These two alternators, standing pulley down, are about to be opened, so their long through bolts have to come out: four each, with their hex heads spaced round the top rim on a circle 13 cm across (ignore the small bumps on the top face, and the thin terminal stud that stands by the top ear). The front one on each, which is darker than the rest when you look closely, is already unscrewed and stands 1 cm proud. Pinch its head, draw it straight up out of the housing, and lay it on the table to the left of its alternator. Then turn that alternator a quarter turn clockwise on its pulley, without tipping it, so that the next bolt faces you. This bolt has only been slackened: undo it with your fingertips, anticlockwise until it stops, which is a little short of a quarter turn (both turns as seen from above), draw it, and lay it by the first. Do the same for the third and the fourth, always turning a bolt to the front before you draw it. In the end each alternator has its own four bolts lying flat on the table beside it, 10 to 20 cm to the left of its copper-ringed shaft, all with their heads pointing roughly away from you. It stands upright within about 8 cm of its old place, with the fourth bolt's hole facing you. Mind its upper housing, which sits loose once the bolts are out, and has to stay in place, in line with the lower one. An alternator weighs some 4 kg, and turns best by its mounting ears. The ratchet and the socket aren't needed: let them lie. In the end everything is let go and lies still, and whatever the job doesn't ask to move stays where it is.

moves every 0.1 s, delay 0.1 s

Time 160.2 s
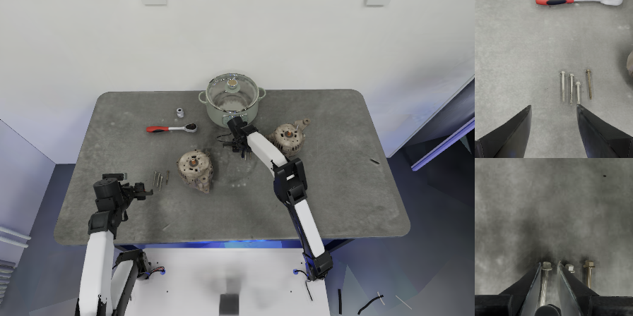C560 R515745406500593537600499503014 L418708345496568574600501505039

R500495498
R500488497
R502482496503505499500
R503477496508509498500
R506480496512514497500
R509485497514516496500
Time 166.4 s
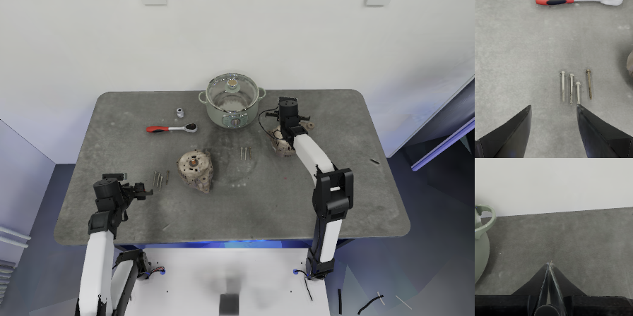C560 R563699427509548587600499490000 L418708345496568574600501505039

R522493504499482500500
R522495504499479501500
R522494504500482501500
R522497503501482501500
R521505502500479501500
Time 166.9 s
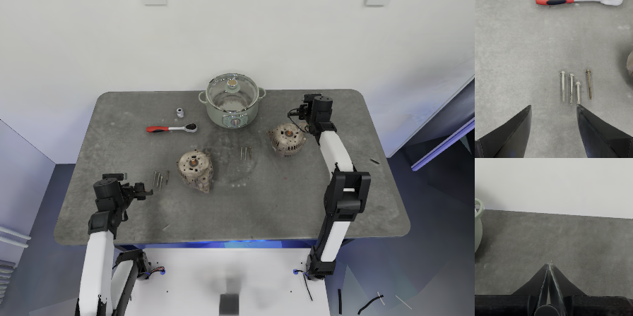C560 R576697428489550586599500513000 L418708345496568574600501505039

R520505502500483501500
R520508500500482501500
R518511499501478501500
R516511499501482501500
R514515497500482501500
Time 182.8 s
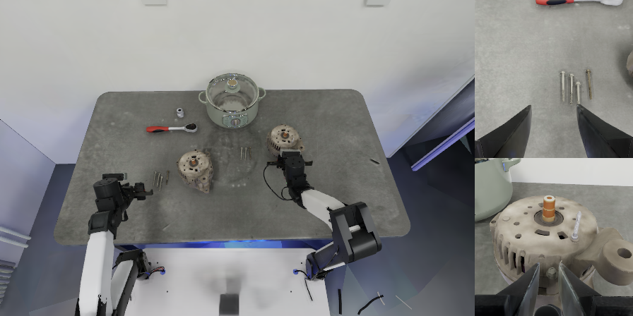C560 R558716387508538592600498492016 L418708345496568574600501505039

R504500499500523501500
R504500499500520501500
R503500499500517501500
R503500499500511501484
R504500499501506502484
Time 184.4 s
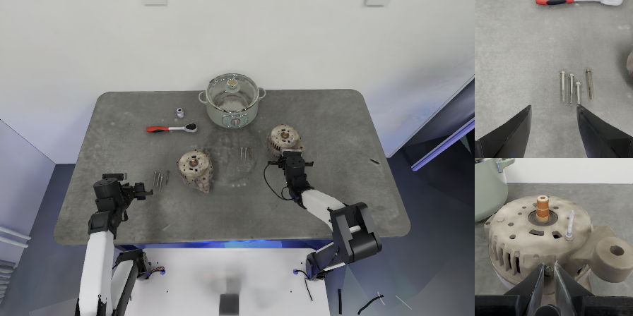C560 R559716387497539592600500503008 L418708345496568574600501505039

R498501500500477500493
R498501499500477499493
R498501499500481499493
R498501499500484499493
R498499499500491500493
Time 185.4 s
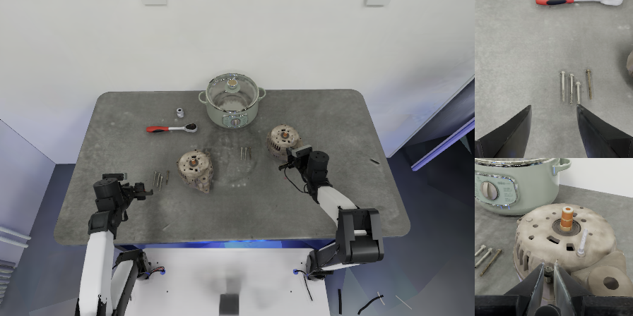C560 R558712387465539585593501537008 L418708345496568574600501505039

R499475500
R499474500
R500473499
R499474499
R499484499
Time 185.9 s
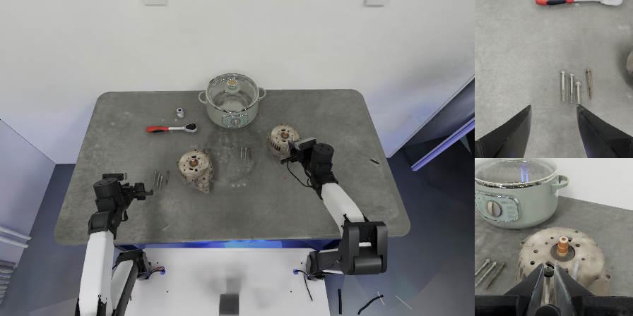C560 R559700387465538586593501537008 L418708345496568574600501505039

R499493499
hold
R499497500
R499497500
R499497500
R499497500
R500497500
R500497500
R499497500
R499497500
R500497500
R500497500
R497494496497502499493
R495490492494503498493
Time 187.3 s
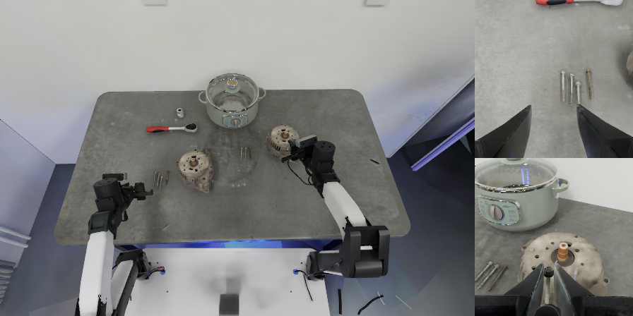C560 R558699387465540585593501537008 L418708345496568574600501505039

R482495491488506497493
R472504491483509497493
R481508494487507498493
R484513498490507498493
R478515502490508498493
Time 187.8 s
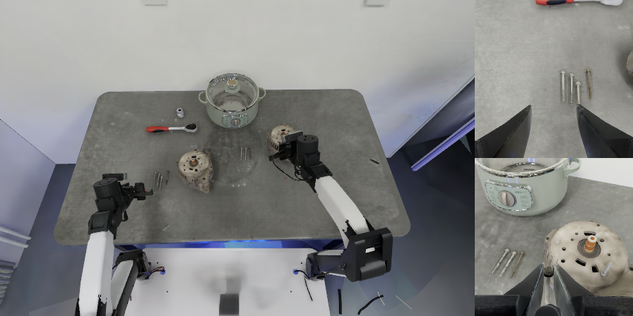C560 R548699384474556578595502530008 L418708345496568574600501505039

R470516503489507499493
R472518505489508499493
R473520506489508499493
R473520506489507499493
R474521508489507499493
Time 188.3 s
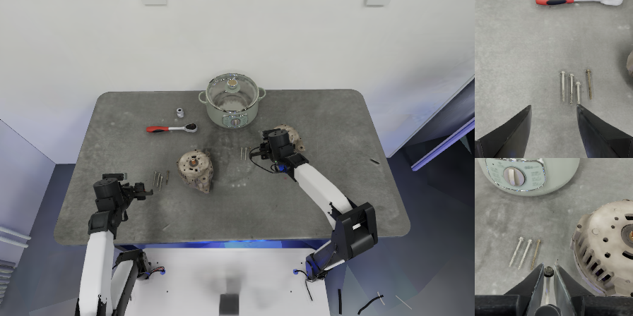C560 R532708386481571568597504522008 L418708345496568574600501505039

R474522510490508499493
R475524510490508499493
R477525511489507498493
R478525512489507498493
R479526512489507497493
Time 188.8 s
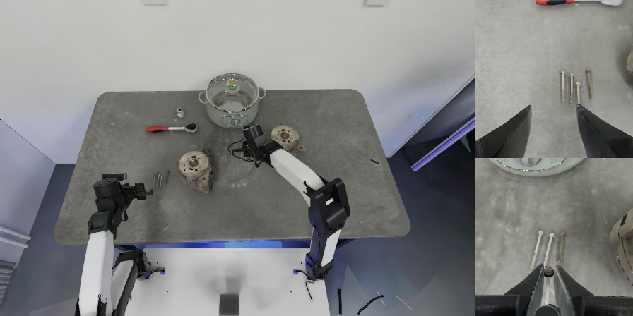C560 R519720391488582556599505513008 L418708345496568574600501505039

R481527513488506496493
R484529515488506496493
R487530515487506496493
R492529516488505496493
R497526514490504496493
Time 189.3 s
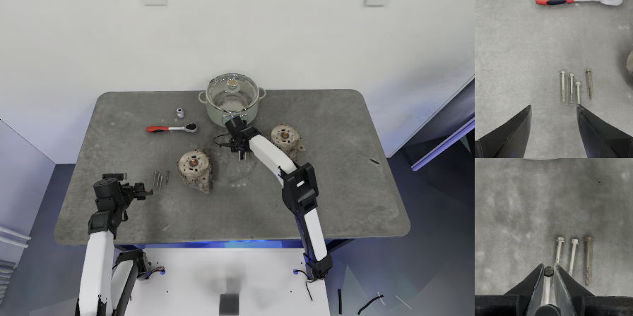C560 R510732400496591542600502505008 L418708345496568574600501505039

R502520510493503496493
R503517508496502497493
R503516507
R503517506
R504520505
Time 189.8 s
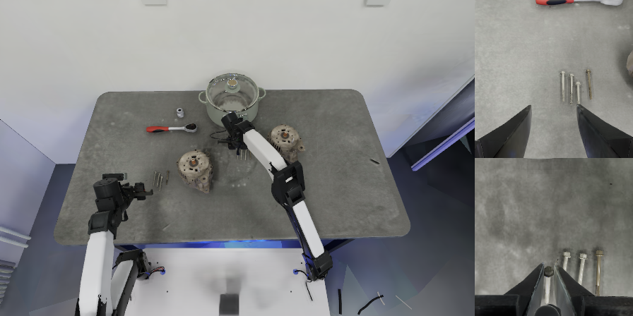C560 R509736404498592538600501503008 L418708345496568574600501505039

R504522503
R504523502498500498493
R504523500497500498493
R505522498496500498493
R505522496496500498493
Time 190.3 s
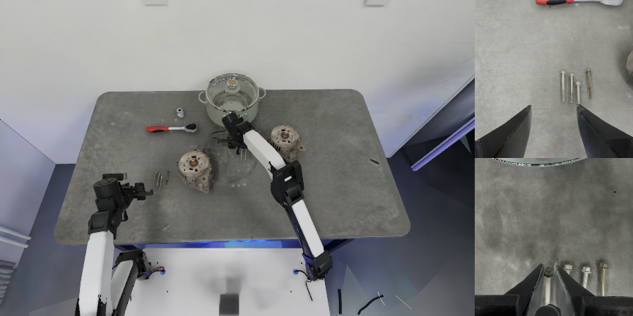C560 R509739407497592540600502503008 L418708345496568574600501505039

R505522495496500497493
R505520494496500497493
R504518494495500497493
R505517493495500497514
R505516493495500497506
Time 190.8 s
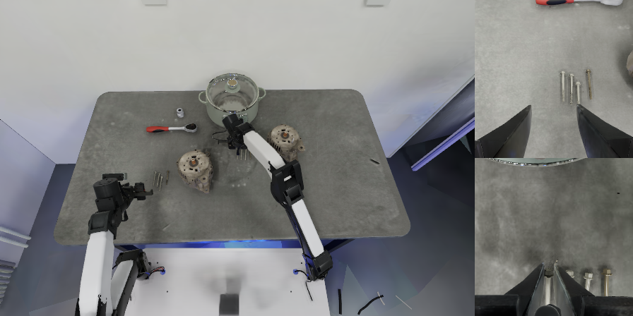C560 R509742408497592539600502503010 L418708345496568574600501505039

R504513494496500497500
R502505498
R502503500
R502503500
R502503500
R501503500
R502503500
R502503500
R502502500
R501502500
R502503500
R502502500
R502503500
R502503500
R501503500
R501503500
R502502500
R502502500
R502496498
R502490497
R504474489504501500500
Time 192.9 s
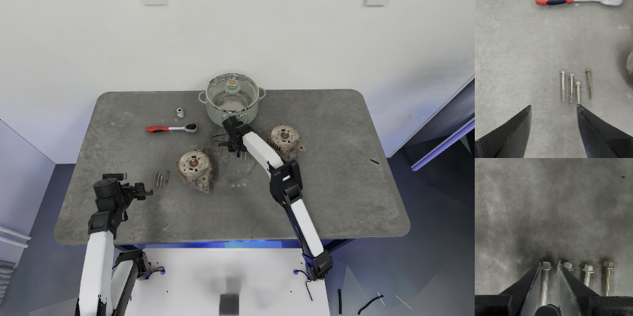C560 R510744405500594535600499503014 L418708345496568574600501505039

R505460482509501500500
R508455474513501501506
R512461467515501501506
R514471468513501500521
R512474473512502501518
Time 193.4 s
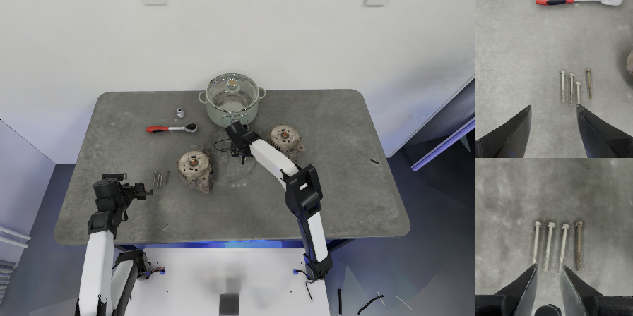C560 R515727390499587549600499504026 L418708345496568574600501505039

R511479475511502501510
R512479474510502501505
R512478473511502501500
R513479474510502500500
R512480474510502500500
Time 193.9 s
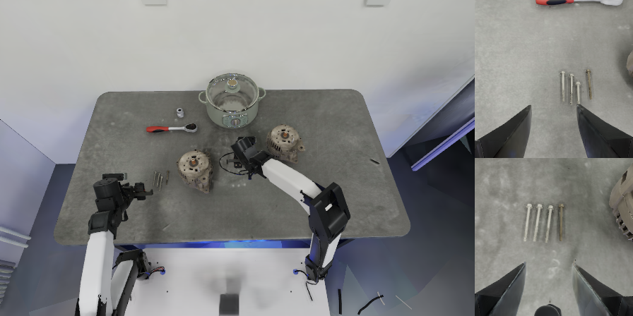C560 R520718376498579561600499504039 L418708345496568574600501505039

R512481476509501501500
R510483480508501501500
R508486485507502501500
R506491490505502500500
R506492492504502500500
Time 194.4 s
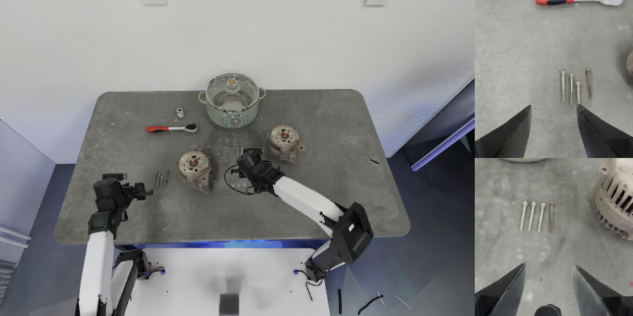C560 R524712367498572569600499504039 L418708345496568574600501505039

R505492492504502500500
R505492492504501501500
R505493494503501501500
R504494495503502500500
R504494495503502500500
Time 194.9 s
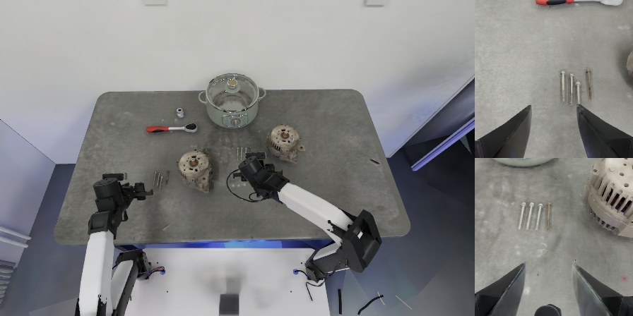C560 R525709363497570572600499504039 L418708345496568574600501505039

R505494494503502500500
R505495495503501500500
R503497497
R502498500
R502497501
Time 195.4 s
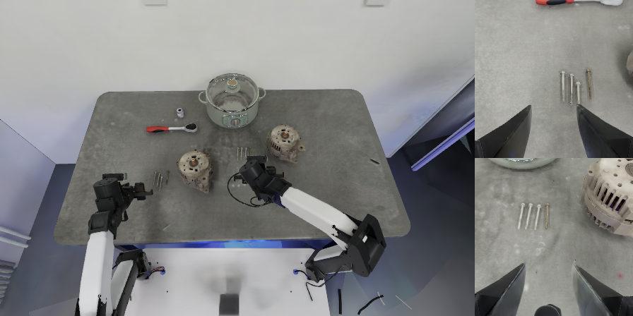C560 R526708361498568573600499504039 L418708345496568574600501505039

R502498501
R502498501
R502498501
R502497501
R502497501
R501498500
R501498500
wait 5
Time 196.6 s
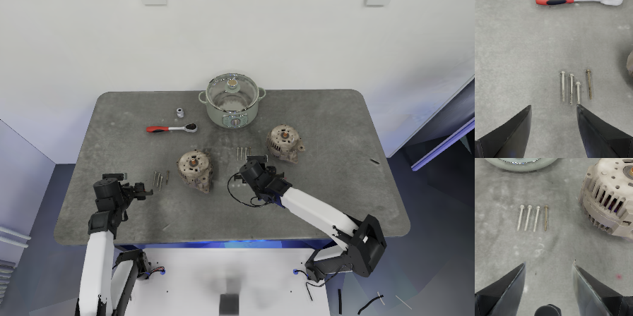C560 R526707361498567574600499503039 L418708345496568574600501505039

hold
hold
hold
hold
hold
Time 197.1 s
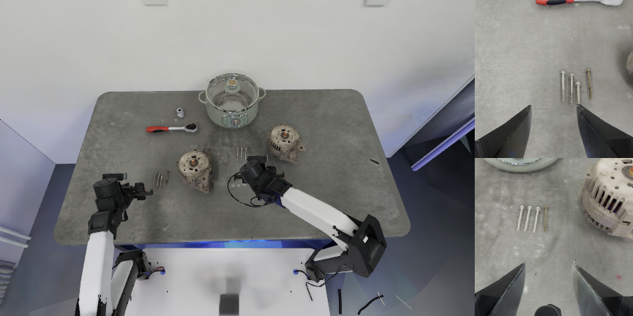C560 R526707361498567574600499503039 L418708345496568574600501505039

hold
hold
hold
hold
hold
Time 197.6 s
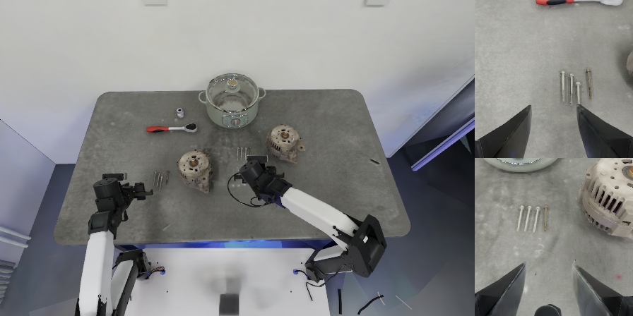C560 R526707361498567574600499503039 L418708345496568574600501505039

hold
hold
hold
hold
hold
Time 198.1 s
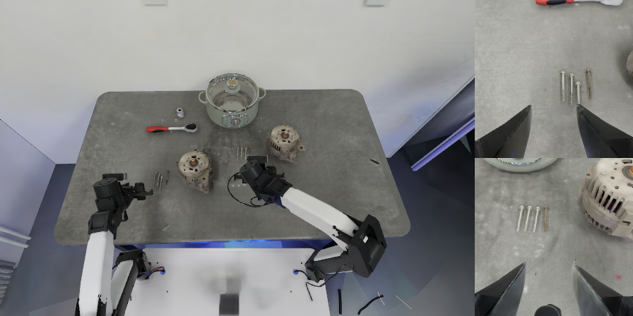C560 R526707361498567574600499503039 L418708345496568574600501505039

done
